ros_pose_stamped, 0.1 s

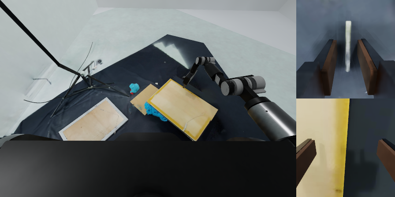R 760 -373 133, 0 0 -100, 77 -64 0, 58. L 100 737 12, 0 -1 -100, 30 -95 1, 19. Base. Camera 136 1 929, 51 0 -86, 0 -100 0
right_pose: {position: {x: 0.7596, y: -0.3732, z: 0.1330}, orientation: {x: -0.906, y: -0.424, z: 0.000, w: 0.003}}
right_gripper: {position: 0.0580}
left_pose: {position: {x: 0.1004, y: 0.7367, z: 0.0123}, orientation: {x: 0.988, y: 0.153, z: 0.001, w: 0.004}}
left_gripper: {position: 0.0187}
base: {forward: 0.0000, left: 0.0000, turn_left: 0.000}

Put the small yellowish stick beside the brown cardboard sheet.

right_gripper: {position: 0.0579}
left_pose: {position: {x: 0.1002, y: 0.7371, z: 0.0121}, orientation: {x: 0.988, y: 0.153, z: 0.002, w: 0.004}}
left_gripper: {position: 0.0134}
